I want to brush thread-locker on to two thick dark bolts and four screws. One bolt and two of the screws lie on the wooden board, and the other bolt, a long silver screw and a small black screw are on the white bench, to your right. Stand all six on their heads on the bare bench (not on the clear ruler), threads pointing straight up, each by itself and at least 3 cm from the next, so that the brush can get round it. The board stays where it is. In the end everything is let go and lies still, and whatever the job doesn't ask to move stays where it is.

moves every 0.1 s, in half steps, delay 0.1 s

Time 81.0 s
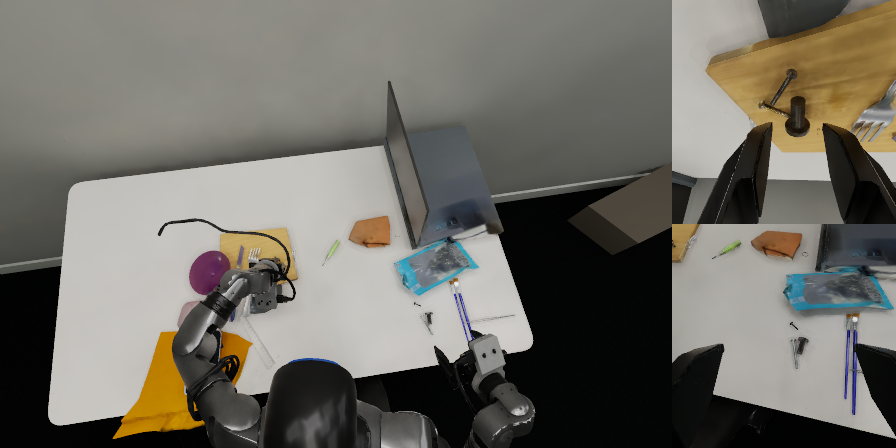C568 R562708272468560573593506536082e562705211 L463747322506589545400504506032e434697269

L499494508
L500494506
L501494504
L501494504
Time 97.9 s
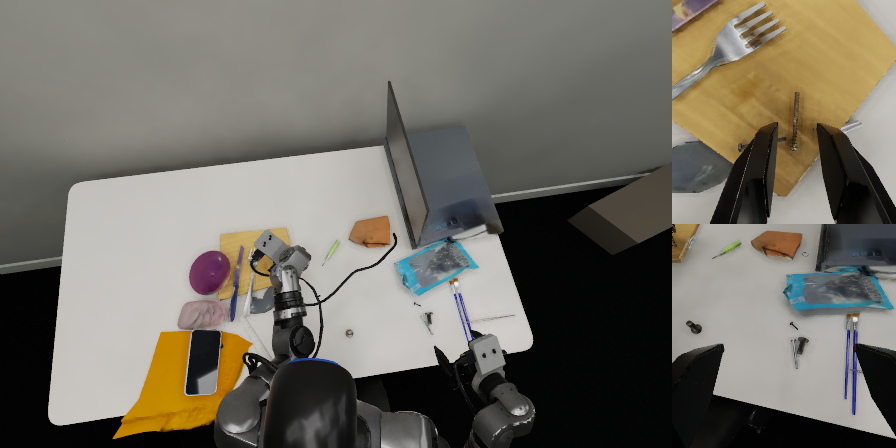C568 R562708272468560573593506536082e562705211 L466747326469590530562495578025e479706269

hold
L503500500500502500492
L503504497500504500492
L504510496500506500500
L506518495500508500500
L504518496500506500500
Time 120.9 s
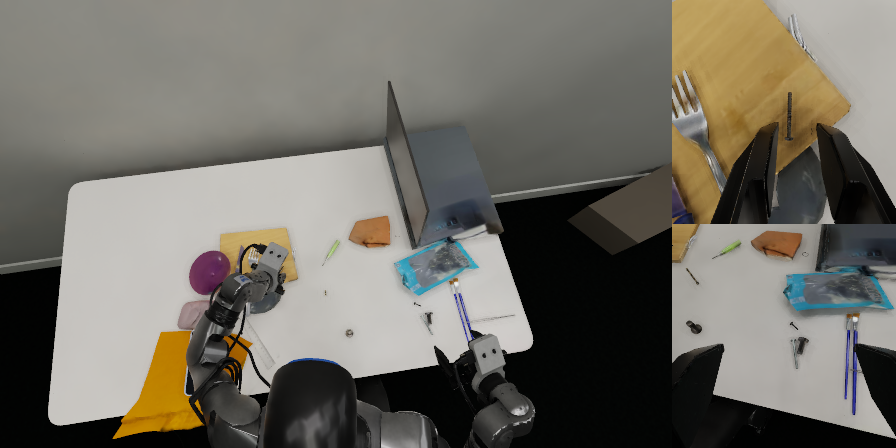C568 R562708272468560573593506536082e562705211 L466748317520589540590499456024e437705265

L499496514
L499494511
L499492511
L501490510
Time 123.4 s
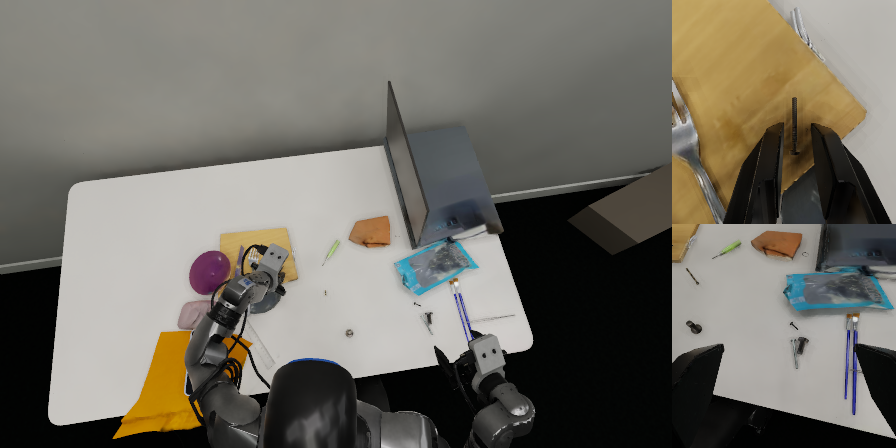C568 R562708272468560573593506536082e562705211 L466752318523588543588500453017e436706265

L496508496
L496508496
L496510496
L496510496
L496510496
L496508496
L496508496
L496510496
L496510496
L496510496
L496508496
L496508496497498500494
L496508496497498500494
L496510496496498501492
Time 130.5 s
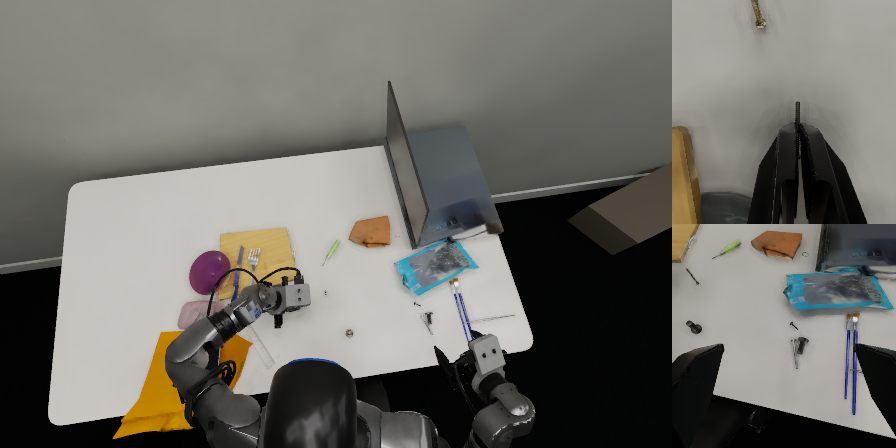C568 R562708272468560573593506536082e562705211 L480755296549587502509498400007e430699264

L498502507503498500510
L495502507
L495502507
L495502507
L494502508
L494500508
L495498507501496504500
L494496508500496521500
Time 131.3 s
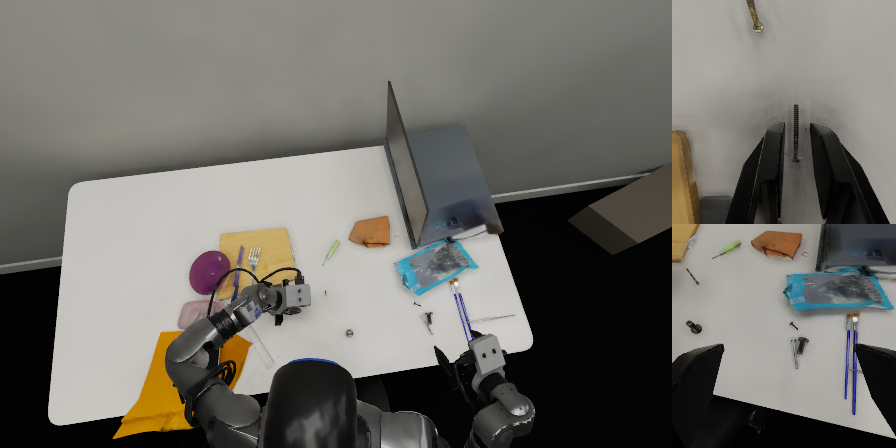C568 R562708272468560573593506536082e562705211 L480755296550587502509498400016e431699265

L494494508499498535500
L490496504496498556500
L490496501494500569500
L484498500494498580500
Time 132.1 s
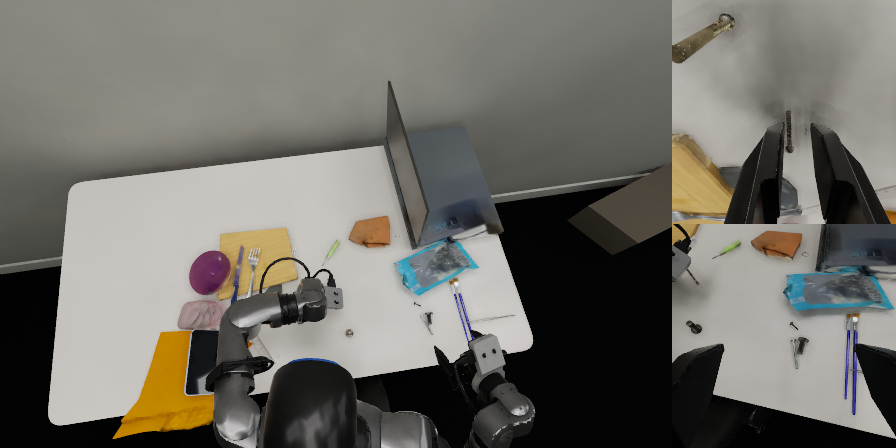C568 R562708272468560573593506536082e562705211 L481754295479598496506497400016e460693279

L475502514503494543500
L481504514503494521500
L489504515502498509500
L492506512
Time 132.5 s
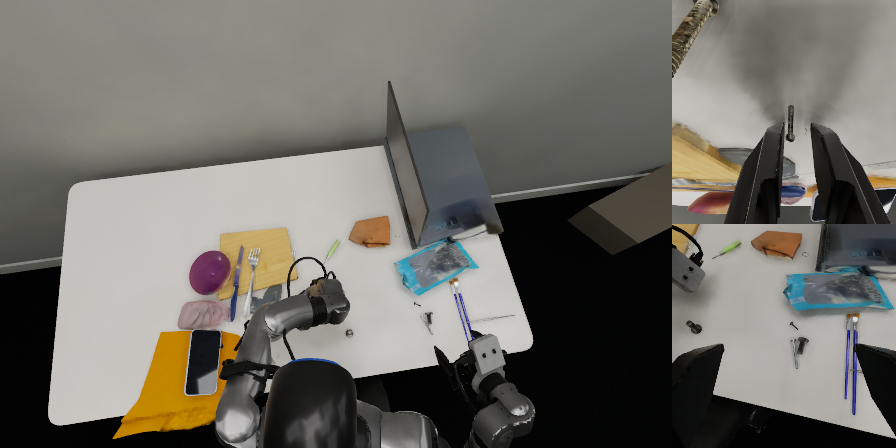C568 R562708272468560573593506536082e562705211 L478755295457590494509498400016e473692278

L495506510
L497506508
L497506508
L497506508
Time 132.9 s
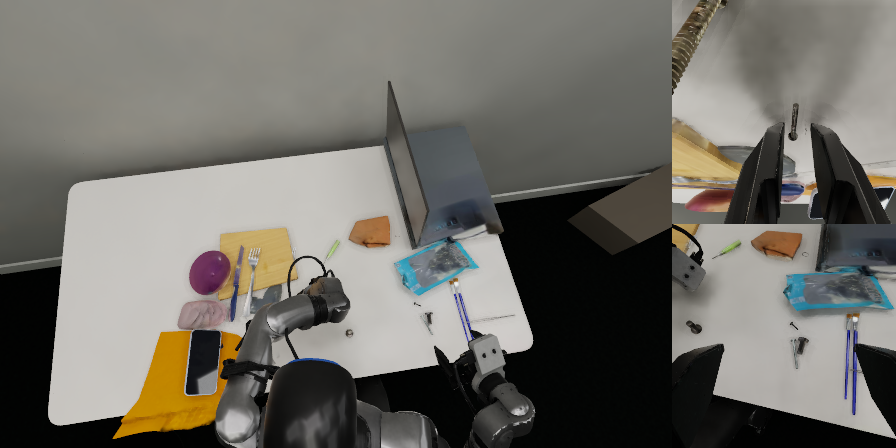C568 R562708272468560573593506536082e562705211 L478755295456589493511498401016e473693278

L497506508
L497506508
L497506508
L497506508
L497506508
L497506508
L497506508
L497506508
L497506508
L497506508
L497506508503504500494
L497506508503504500494
L495506507503502500492
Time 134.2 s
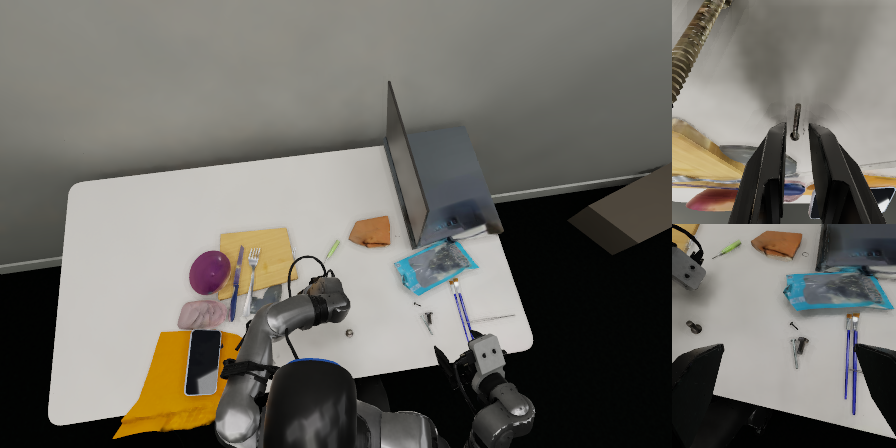C568 R562708272468560573593506536082e562705211 L478755296456589494511499401013e473693278

L497506503500502500494
L497506500499500499495
L497506497
L497506497
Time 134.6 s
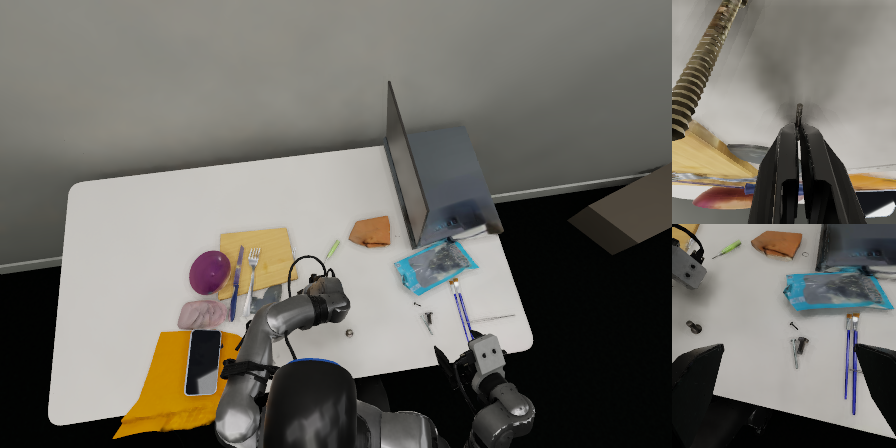C568 R562708272468560573593506536082e562705211 L478755297456590496510501400002e473693278

L499506499
L499506499
L499490499497500500504
L497474497
L499454499
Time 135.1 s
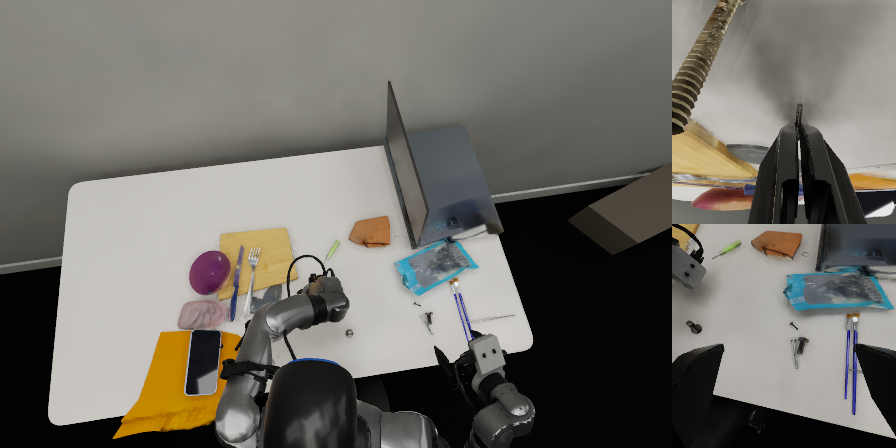C568 R562708272468560573593506536082e562705211 L477754296456590494509498400002e473691279

L501442504
L505460503
L506482500
L504494504
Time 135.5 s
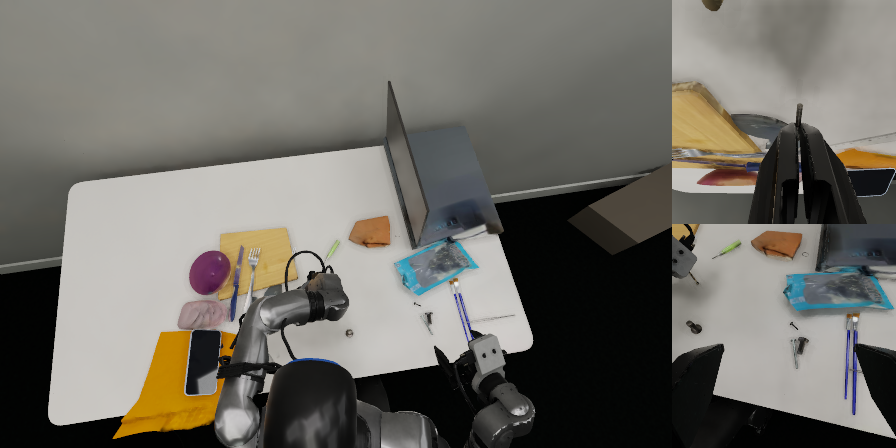C568 R562708272468560573593506536082e562705211 L477747296455589495509499400002e471686280

L502494506
L504494507
L504494507
L504494507
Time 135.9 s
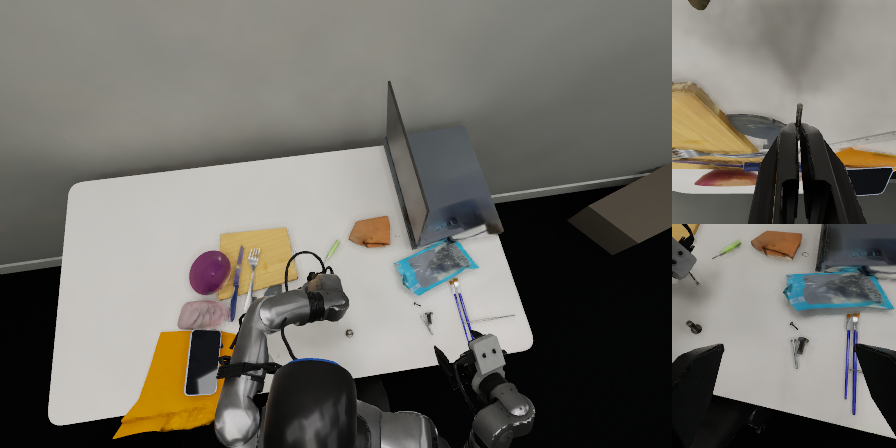C568 R562708272468560573593506536082e562705211 L477747296455589494509498400002e471686280

L504494507
L504494507
L504494507
L504494507
L504496504
L503498503
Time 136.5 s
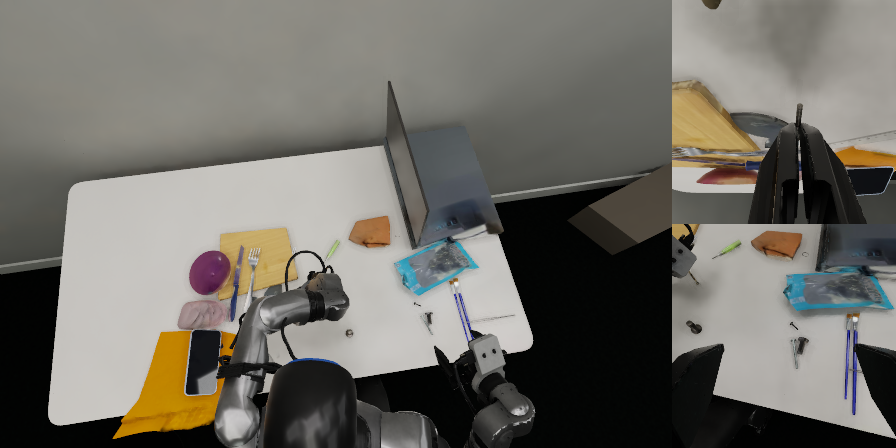C568 R562708272468560573593506536082e562705211 L477747296455589495509499400002e470686280

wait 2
L500498506502500490500
L497498508503500482500
L495498507504502462500
L498498507505504448500
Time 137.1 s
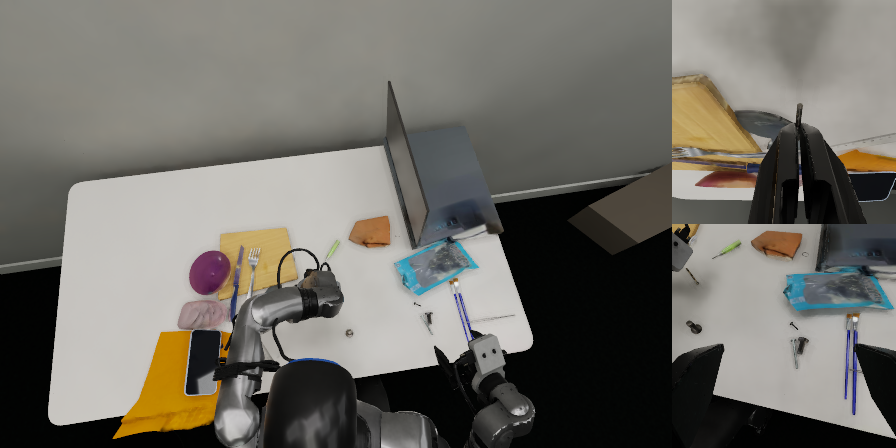C568 R562708272468560573593506536082e562705211 L475747298464593495511498401002e462686280

L508494503509504428500
L524490500511508416500
L539486490514508407500
L555480481516508403500
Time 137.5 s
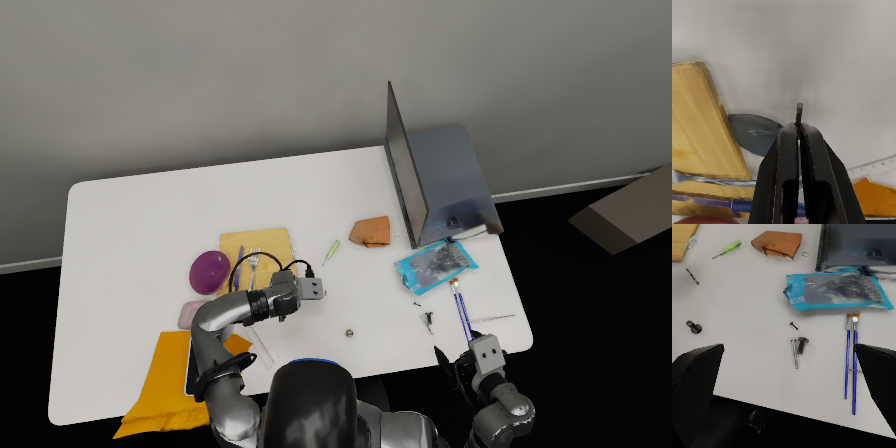C568 R562708272468560573593506536082e562705211 L472748297500600497514497401002e442689276

L567476467517508402500
L575470464520506402500
L585468451520504402500
L589464443522502404500
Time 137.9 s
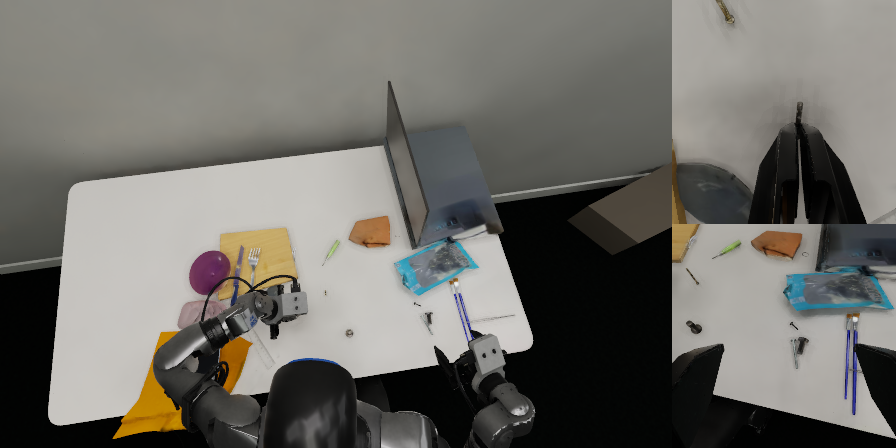C568 R562708272468560573593506536082e562705211 L479749288553585501512494401002e426697259

L584468442520502413500
L571474445519502425500
L548490463516500449500
L531502472511500467500
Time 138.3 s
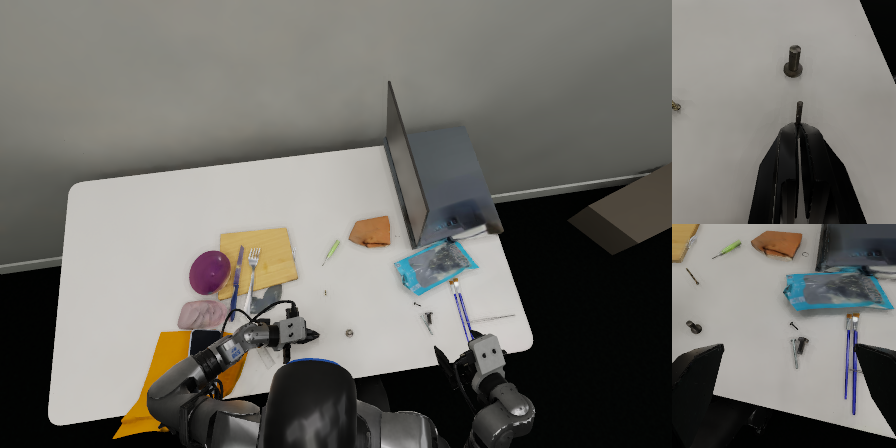C568 R562708272468560573593506536082e562705211 L493747277586550507510496401002e423705246

L515512484505502482500
L507518486501502492500
L502516490
L501514489
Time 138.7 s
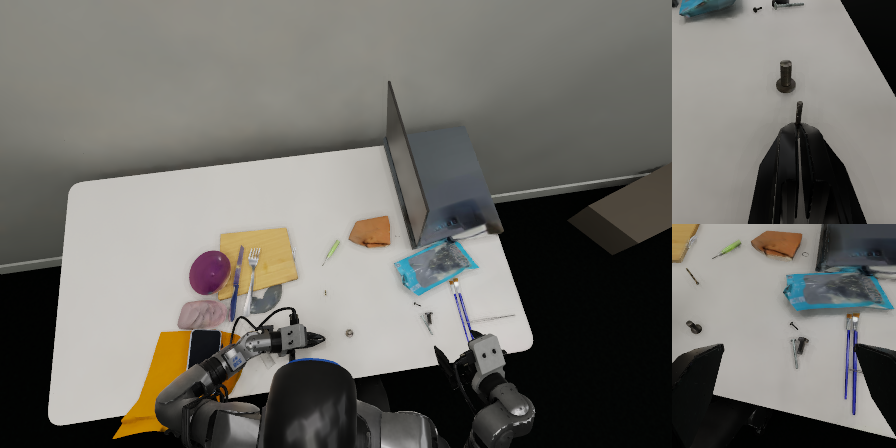C568 R562708272468560573593506536082e562705211 L496749276591540510511499401002e425709243

L501512489
L502512490
L504510489
L502510487
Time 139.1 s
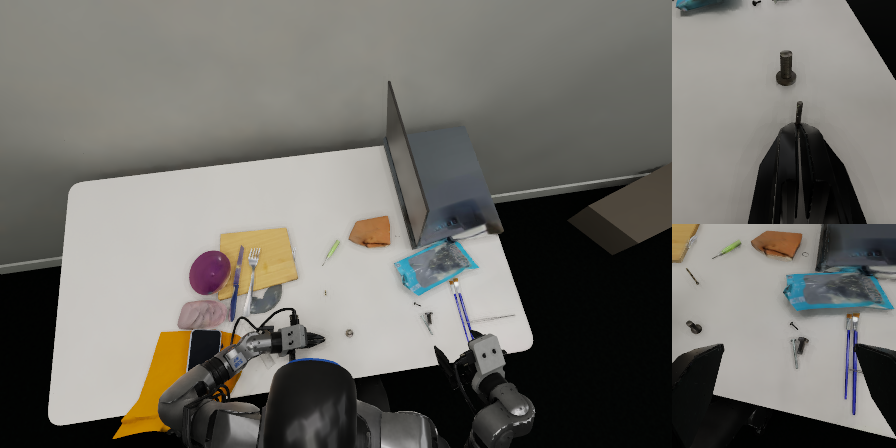C568 R562708272468560573593506536082e562705211 L496751276591540509511499401002e426710243

L502506487
L501506489
L501506489
L501506489
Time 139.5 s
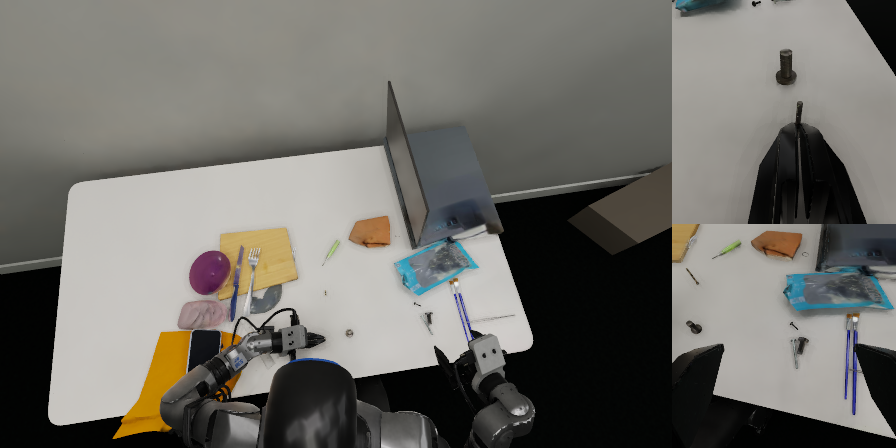C568 R562708272468560573593506536082e562705211 L496752276592539510510500401002e427711243

L499506487
L499506487
L499506487
L499506487
L499506487
L501506489
L499506490
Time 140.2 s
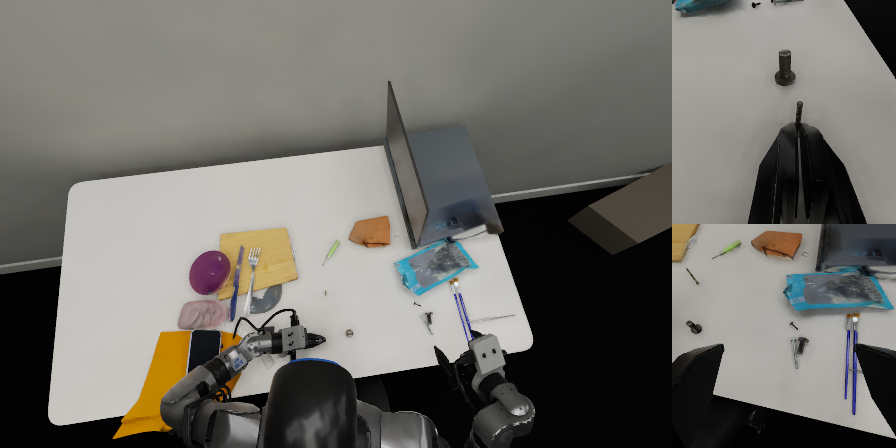C568 R562708272468560573593506536082e562705211 L496752275592538510510500401002e427711242

L499506493
L499506493
L499506493
L499506493
L499506493
L499506493
L499506493
L499504493
L499504496
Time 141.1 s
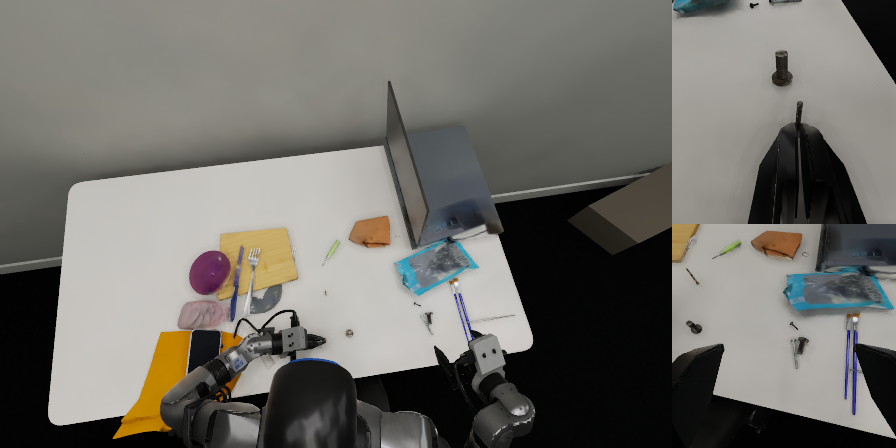C568 R562708272468560573593506536082e562705211 L496752275592538509510500401002e427711242

hold
hold
hold
hold
R500514500498498504460 L499502501501500501534
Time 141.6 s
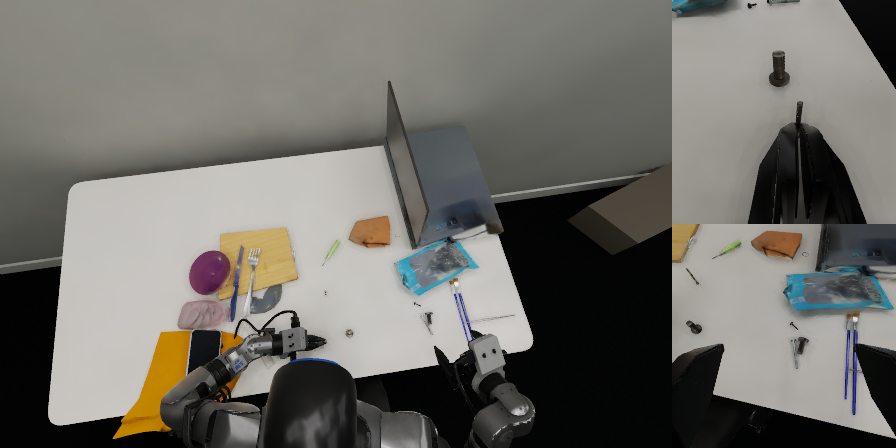C568 R562708272468560573593506536082e561705211 L496752274592538509510499400002e427711242

R499526501498496510460 L499502501501500501534
R499560508501492513460 L500488506503500497521
R501588513502490514478 L498482510504498496500
R500618524507488505490e454526482 L485476508503498495500
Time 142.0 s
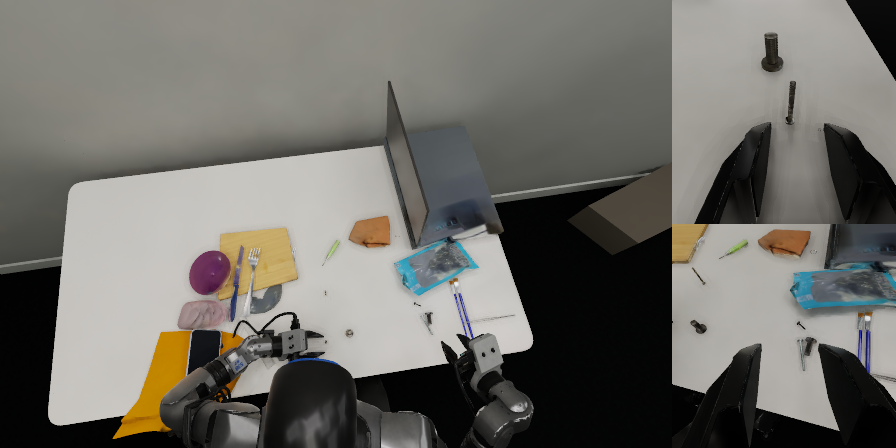C568 R561717273460557572591514539028e557708210 L495754273590542507509497400034e426710241

R498632534513488494500e457526493 L477470507505498493500
R495624537519490488500 L458456513503494492500
R493612538521494484500 L446444521502490490500
R494582527515494484500 L431432540498482489500
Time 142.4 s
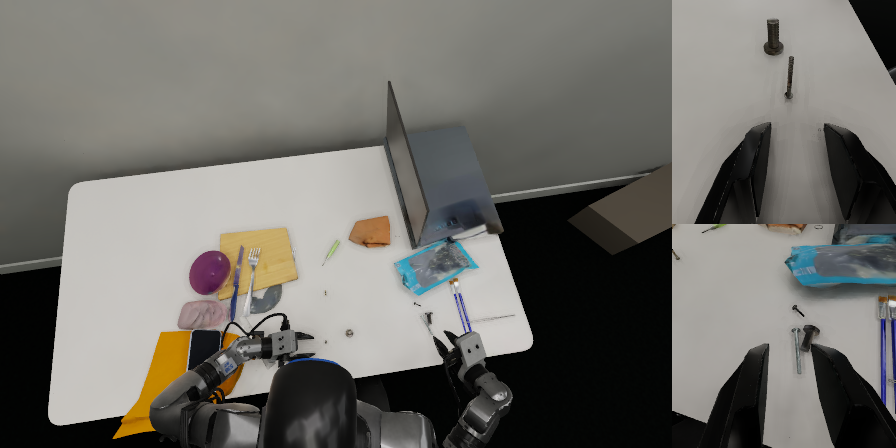C568 R562736278459553575590509543026e550713209 L487753272589544507511495401034e423706240

R495562515508496488500 L426424555497476487500
R498534507505496493500 L418418573495470488500
R496520504 L412416585497466487500
R496506504 L408418592501466489500
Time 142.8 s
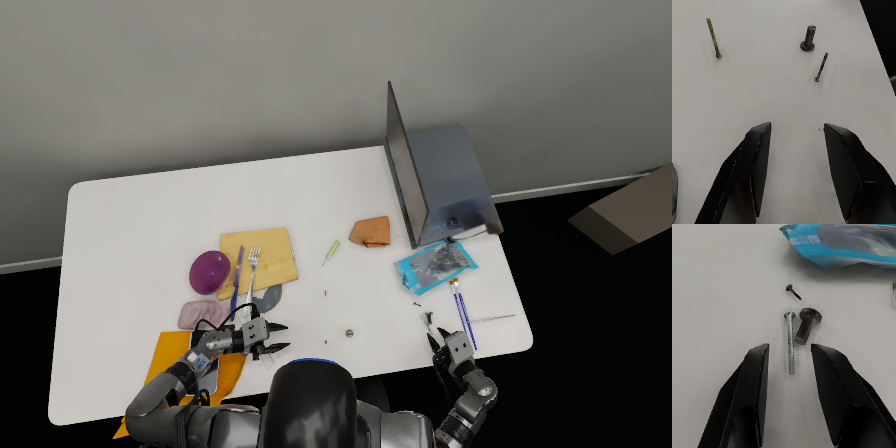C568 R562748280461552576589501545026e547716212 L470742280588544518526487404034e417695239

R496500504 L405418595506468492500
R496498504 L405418597516474494500
R496496504 L403418599521478497500
R496496504 L411426589524484497500
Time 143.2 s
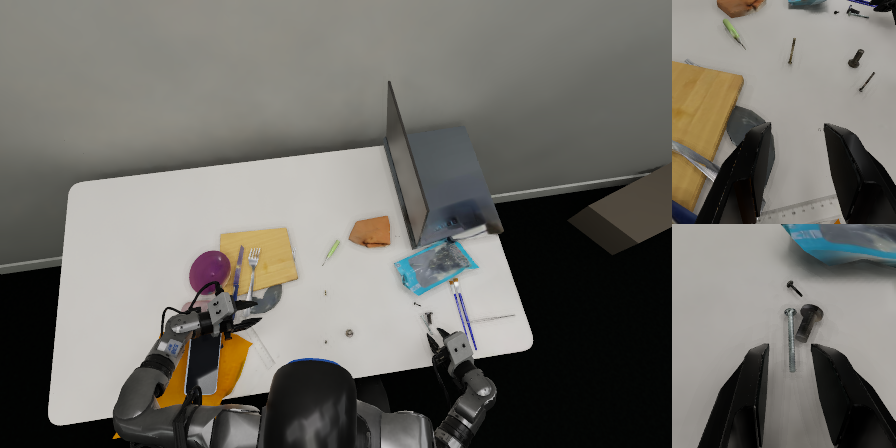C568 R562748280461552576589501545026e547716213 L455733292585543529538487409034e416689240

R496496504 L419434577526488499500
R496496504 L440448559523492499500
R496496504 L453458544520494501500
R496496504 L473470527514496501500
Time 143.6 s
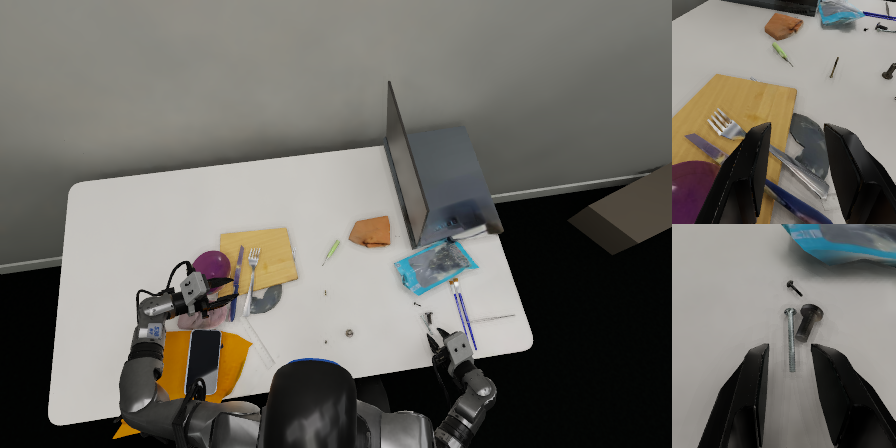C568 R562748280461552576589501545026e547716213 L443725304584539537543495410034e417691245

R496496504 L486476518513498499500
R497496503 L493478514510498499500
R497496503 L498476515513498499500
L498476515513498499500
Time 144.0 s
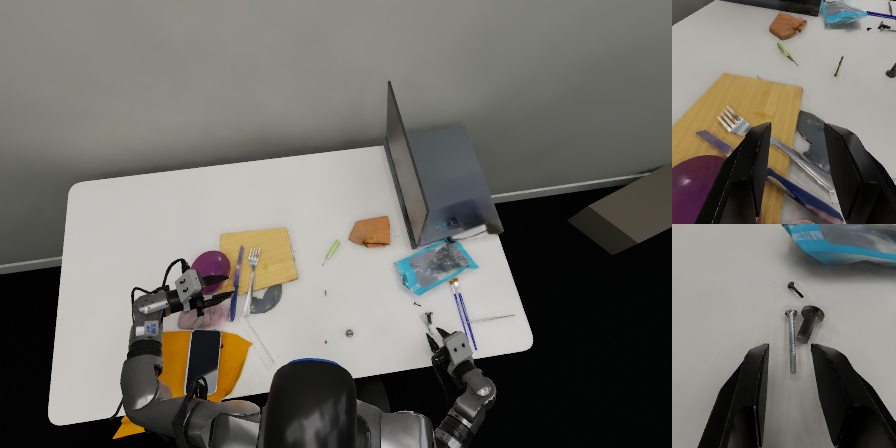C568 R561748280461552576589501545026e547716213 L442726304584539538543495410034e417692246

L496476514513498499500
L496476514513498499500
L496476514513498499500
L498476515513498499500
L496476514513498499500
L496476514513498499500
L496476514513498499500
L498476515513498499500
L498476515513498499500
L498480513510498499500
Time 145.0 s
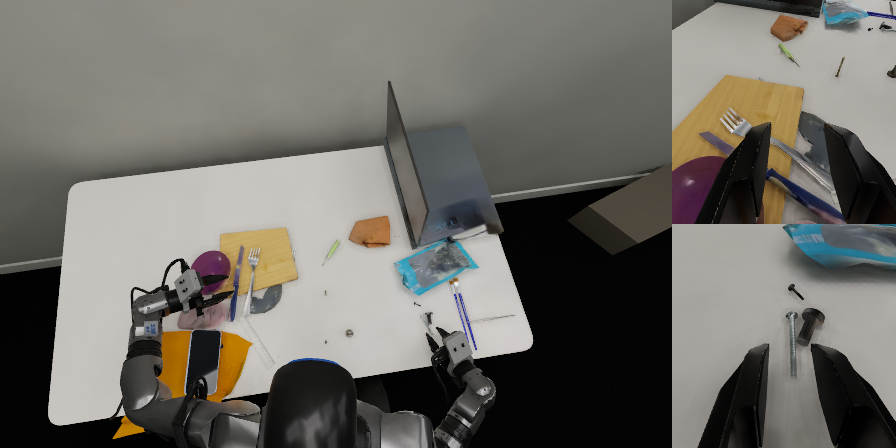C568 R561748280461551576589500546026e547716213 L441725304584539539543496410034e417692246

L498482513507498499500
L498482510507500499500
L498482510507500499500
L498486510507498499500
L498486510507498499500
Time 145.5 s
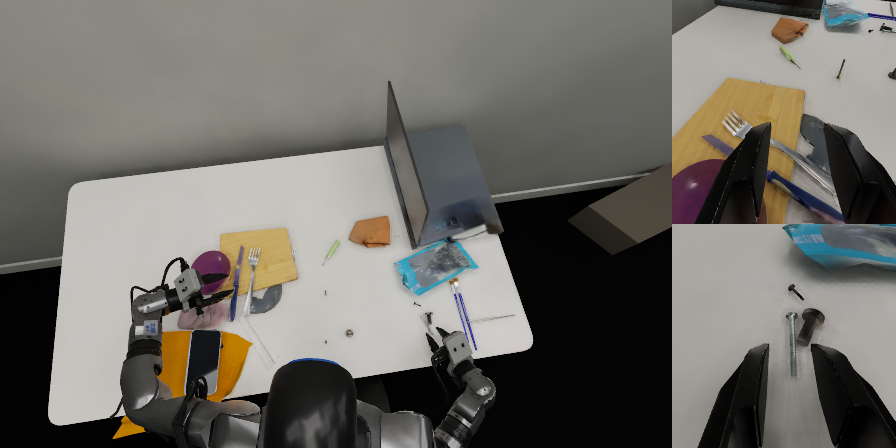C568 R561748280461551576589500546026e547716213 L441724305584539539543497410034e417692246

L498486510507498499500
R501504499500502500491 L498486507507498499500
R503506500500502500491 L499486508507498499500
R504512499500502500495 L498484510507498499500
R506518498 L499482511507500499500
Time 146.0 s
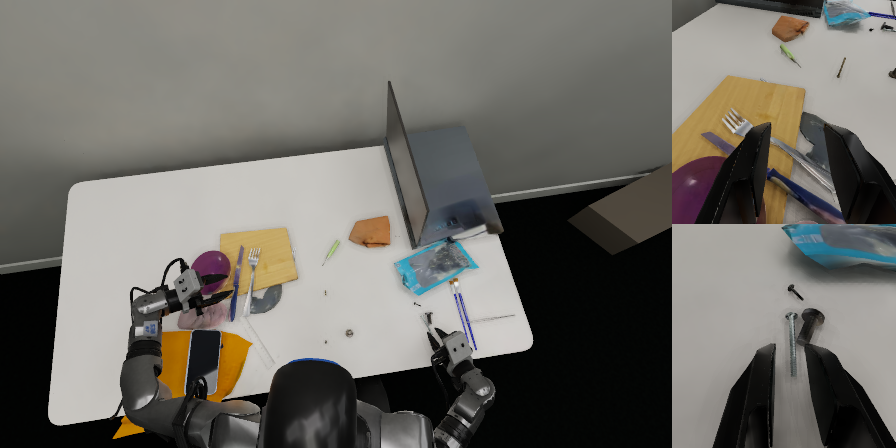C568 R561748280461551577589501545018e547716213 L441725305583539539544496410034e417692246

R504522496 L498482510507500499500
R503524497 L498486510507498499500
R501524499 L498488507507498499500
R500522497 L499488508507498499500
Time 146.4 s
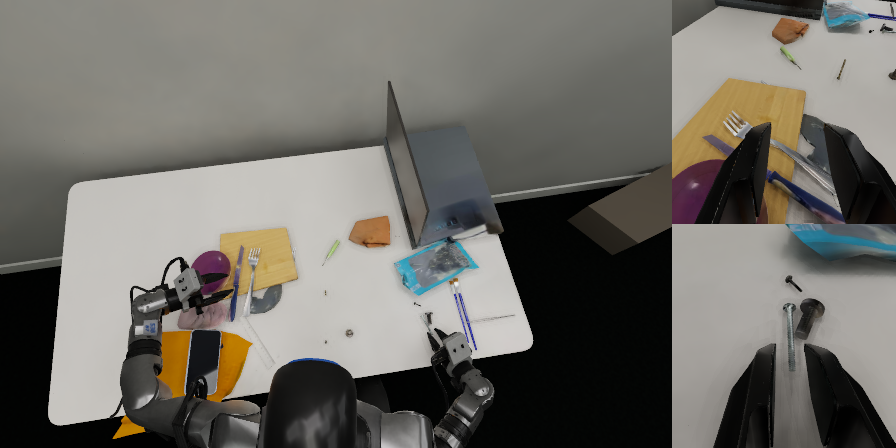C568 R562751281461550577590501544017e547717214 L441724305584539539543497410034e417692246

R500520497 L498484510507498499500
R502518496 L499484508507500499500
R500516497 L499484508507500499500
R500514497 L498484510507498499500
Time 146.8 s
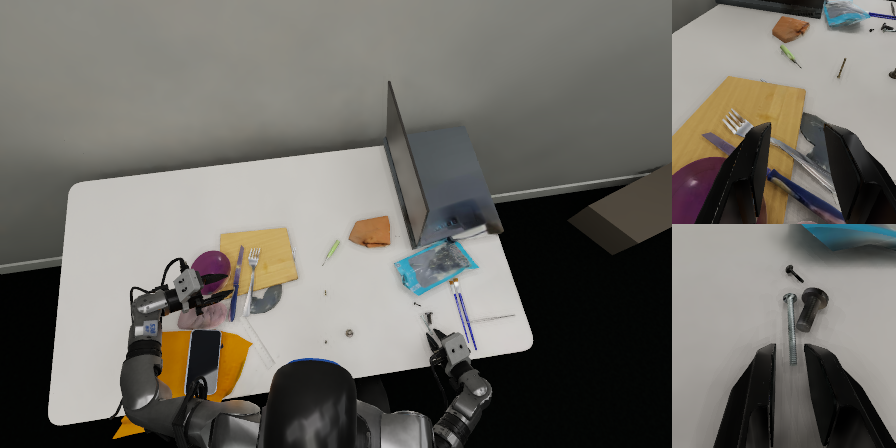C568 R562754280461550577590501544017e547717215 L441725305584539539544497410034e417692246

R500510497 L498484510507498499500
R500508497 L498484510507498499500
R500506497 L499484508507500499500
R500506497 L499486508507500499500
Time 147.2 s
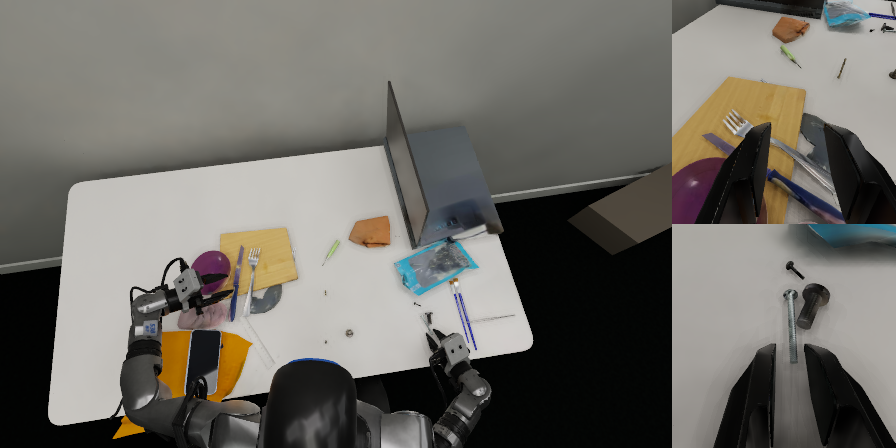C568 R562754281461550578590500544017e547717215 L441724305584539539544497410034e417692246

R500506497 L498486510507498499500
R500506497 L498486510507498499500
R500506497 L499486508507498499500
R500506497 L499486508507498499500
R500506497 L499484508507500499500
R500504497 L499482508508500501500
R500504497 L498484510507500499500
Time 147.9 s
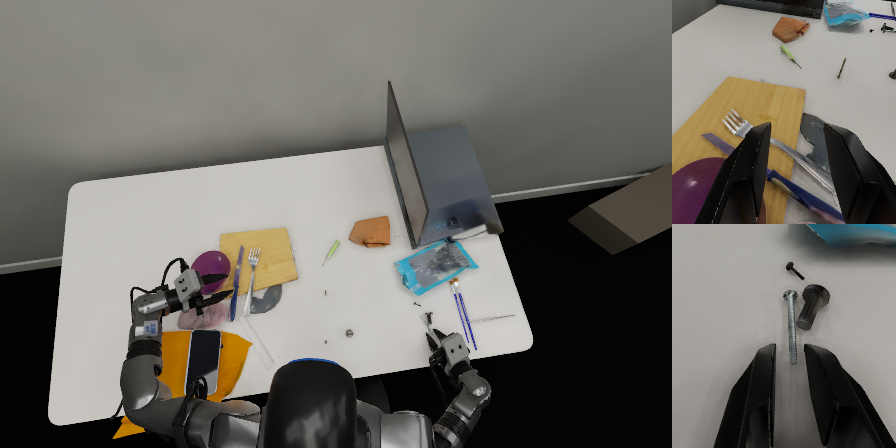C568 R562754281461550578589500545017e547717215 L441724305584539539544497410034e417692246

R500504497 L498486510507498499500
R500504497 L498486510507498499500
R502504496 L497486508506498500500
R500504497 L497486508507498499500
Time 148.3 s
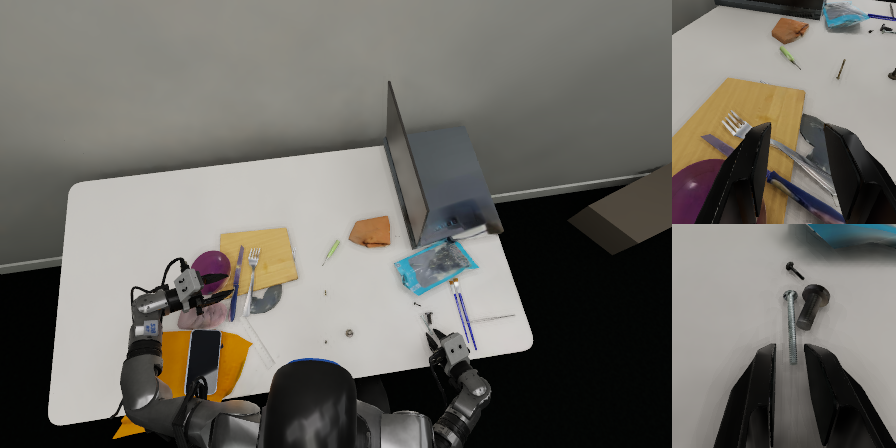C568 R562754281461550578589500545017e547717215 L441724305584538539543497410034e417692246

R500504497 L497486508507498499500
R500504497 L498484510507500499500
R500504497 L499484508507500499500
R500504497 L499486508508498501500
R500504497 L498488507506498500500
R500504497 L499484508508500501500
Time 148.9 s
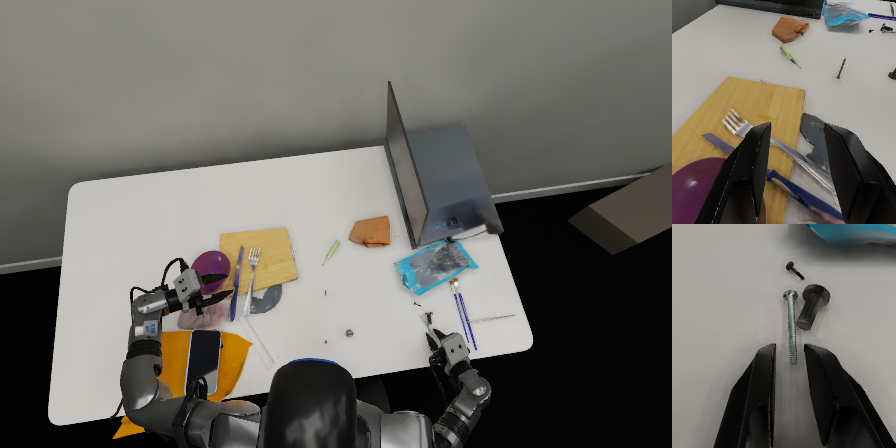C568 R562754281461550577589500545017e547717215 L441725305583539539544496410034e417692246

R500504497 L499482511508500501500
R500504497 L498484510507500499500
R500504497 L498484510507498499500
R500504497 L498486510507498499500
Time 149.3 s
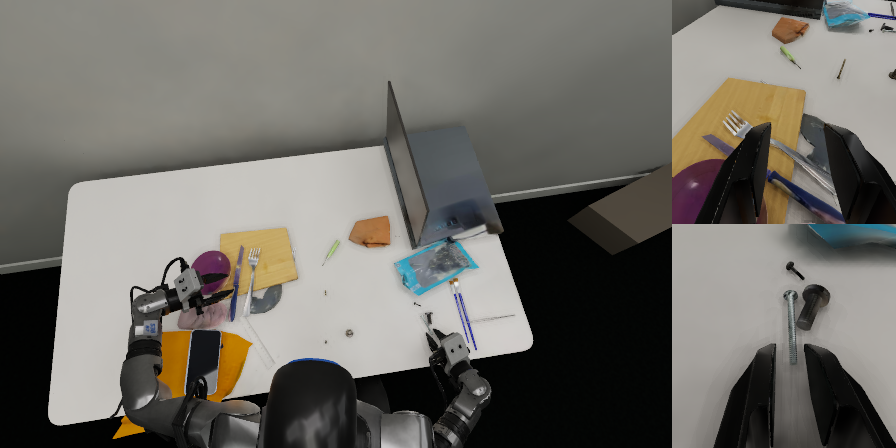C568 R562754281461550577589500545017e547717215 L441724305584539539543497410034e417692246

R501504499 L498486510507498499500
R501504499 L498484510507498499500
R500504497 L498484510507498499500
R500504497 L498486510507498499500
R500504497 L498486510507498499500
R501504499497502500494 L499486508507500499500
R501502499500502500494 L499484508507500499500
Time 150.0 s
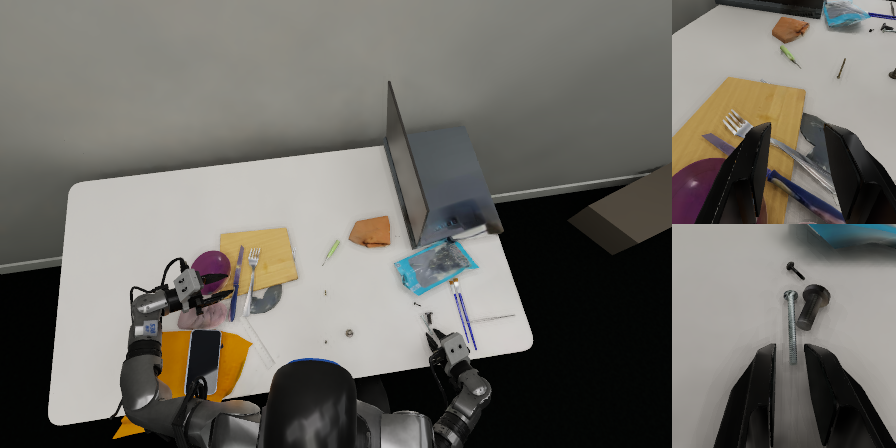C568 R562754281461550577589500546015e547717215 L441724305584539539543497410034e417692246

R501502499500502500491 L498486510507498499500
R501502499500502500493 L498486510507498499500
R504504499499502501495 L498486510507498499500
R504502499 L498486507507498499500
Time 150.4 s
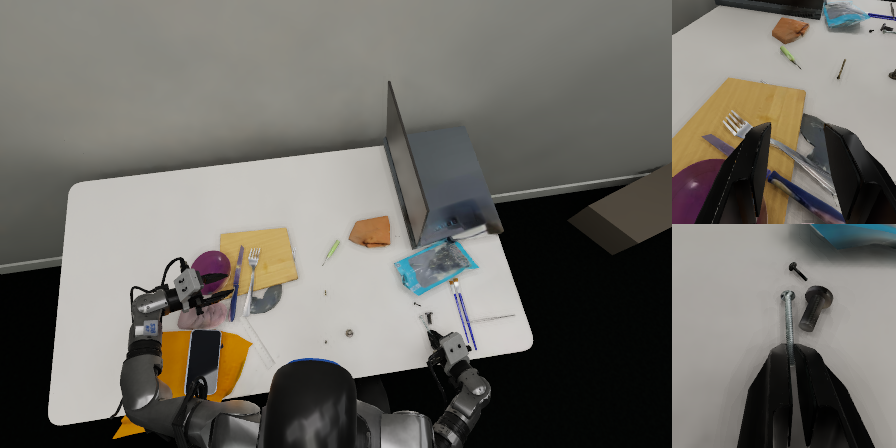C568 R561754281460550577589499546004e547717215 L441724305584539539543497410034e417692246

R503502497 L499486508507500499500
R503504497 L499486508507500499500
R504502499500504500504 L498484510507500499500
R504486499 L497486508506498500500
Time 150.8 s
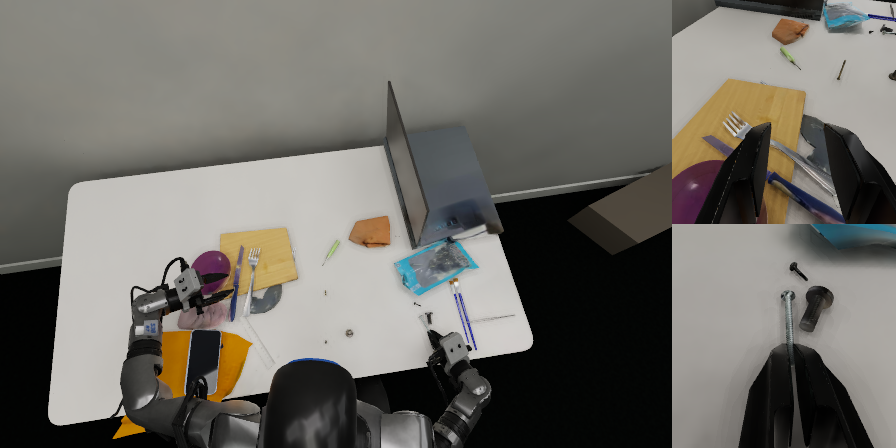C568 R561754281460550577589500546004e547717215 L441724305584538539543497410034e417692246

R504470499 L498486510507498499500
R501450499 L499486508507498499500
R500434506 L499486508507498499500
R499448508506500500500 L499486508507500499500
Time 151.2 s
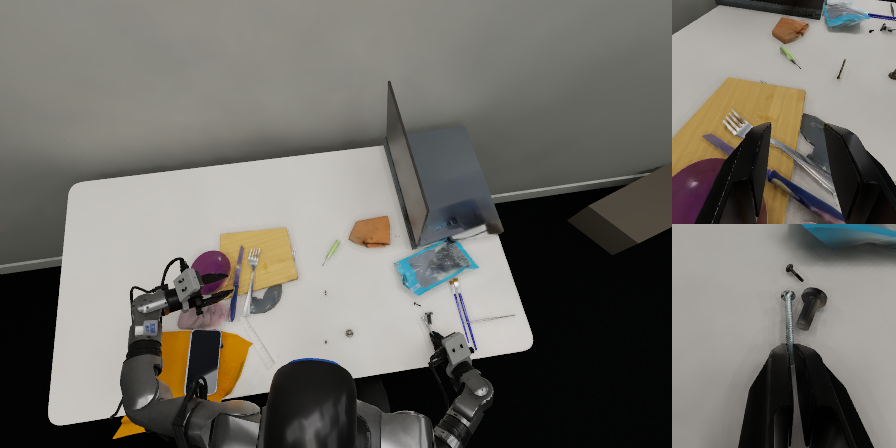C568 R562751280462553576590501544004e547716213 L441724305584539539543497410034e417692246

R501470507 L499484508507500499500
R501484504 L498484510508498501500
R503486503506498500500 L497486508507498499500
R503486503506498500500 L497486508507500499500
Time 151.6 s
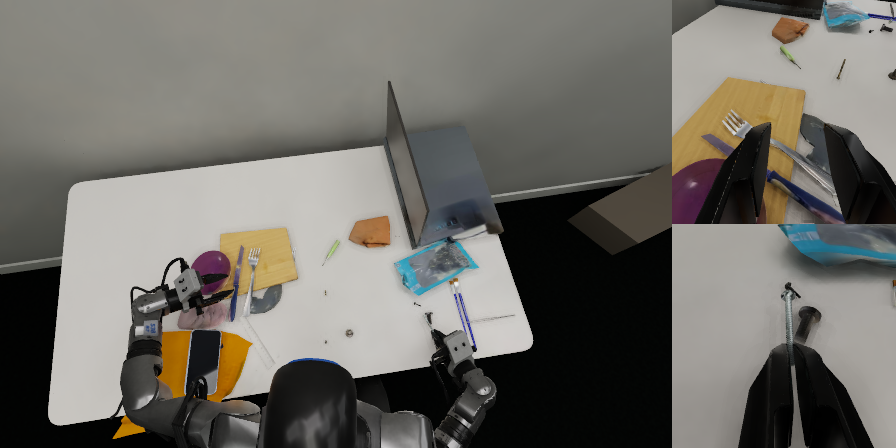C568 R562747280462553576590501544004e547716212 L441724305584539539543497410034e417692246

R503488503506500500500 L499484508507500499500
R501488504506500500500 L498484510508498501500
R501488504506500500500 L499486508508498501500
R501488504506500500500 L499484508508500501500
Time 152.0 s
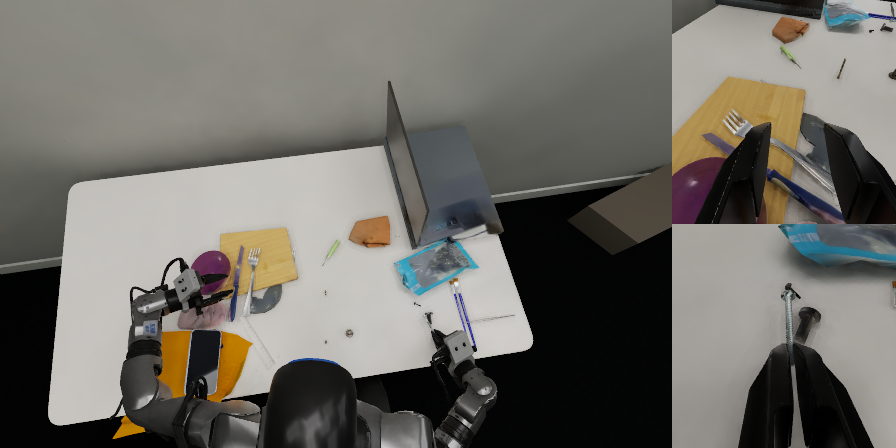C568 R562747280462553576590501544004e547716212 L441725305584539539544496410034e417692246

R501488504506500500500 L499484508507500499500
R501488504506500500500 L499484508507500499500
R501488504506500500500 L498486510507498499500
R501488504507498499500 L498484510507498499500
R490482509505494493500 L498486510507498499500
R478480514501490489500 L498486510507500499500
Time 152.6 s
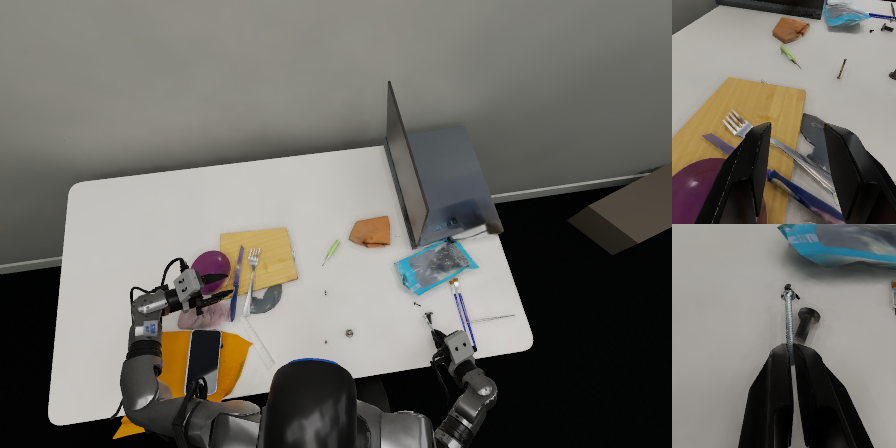C568 R562746280462552576590500545004e548716212 L441724305584539539544497410034e417692246

R452472527493478474500 L498484510507500499500
R434466534488468460500 L498486510507500499500
R416460544485456447500 L498486507506498500500
R407458552484448439500 L499486508506498500500
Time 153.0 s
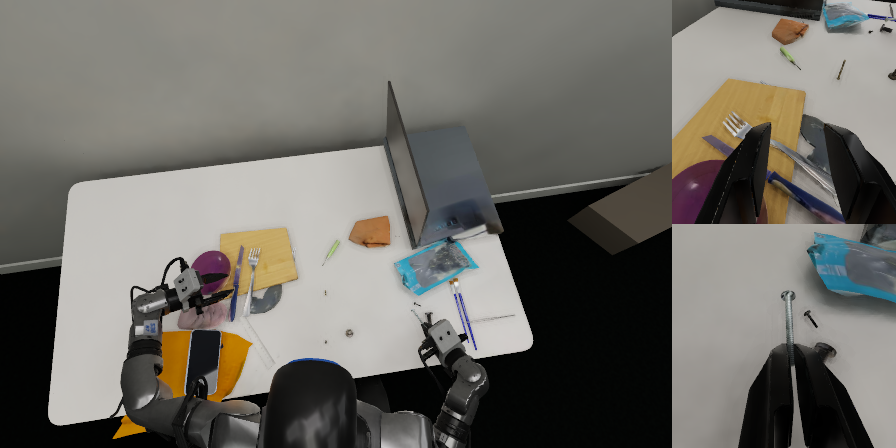C568 R553742285461563568581489557004e550715215 L441724305584538539543497410034e417692246

R413464550484442437500 L499486508506498500500
R421472543485442438500 L501484510507500499500
R435484536487440440500 L499484508507500499500
R444492533487440440500 L499486508507500499500
